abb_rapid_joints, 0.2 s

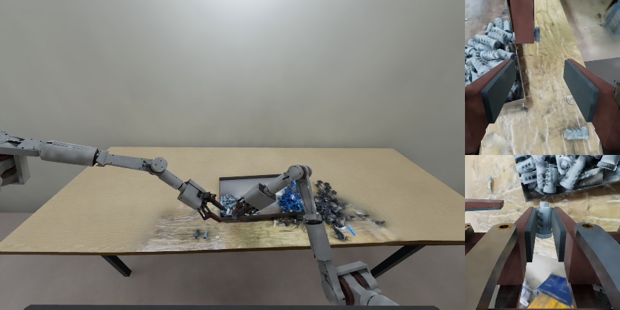R joints 130 -96 -100 -89 38 111 40, 506 -17 83, 8 57 -82, -13 -80 -58, 15. L joints -13 61 33 -103 -144 28 65, 498 49 93, -10 -71 -70, -99 15 0, 48. Torso joints 634. Base. Head 0 36. Camera 109 0 679, 81 0 -59, 0 -100 0
T_ROB_R: MoveAbsJ [130.1,-96.2,-99.7,-88.9,37.6,111.2,40.2], vmax, fine, tool0;
T_ROB_R: g_MoveTo 14.8;
T_ROB_L: MoveAbsJ [-13.4,61.4,33.0,-102.9,-144.2,28.2,65.3], vmax, fine, tool0;
T_ROB_L: g_MoveTo 47.6;
Set_torso [633.6];
Set_base [0.0,0.0,0.0];
Set_head [0.0,36.0];

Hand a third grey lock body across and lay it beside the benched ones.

T_ROB_R: MoveAbsJ [129.8,-95.8,-100.1,-89.3,38.4,110.1,40.4], vmax, fine, tool0;
T_ROB_R: g_MoveTo 0.0;
T_ROB_L: MoveAbsJ [-12.1,60.9,31.3,-102.7,-142.6,28.6,64.5], vmax, fine, tool0;
T_ROB_L: g_MoveTo 49.3;
Set_base [-0.1,-0.1,0.0];
Set_head [0.0,35.9];
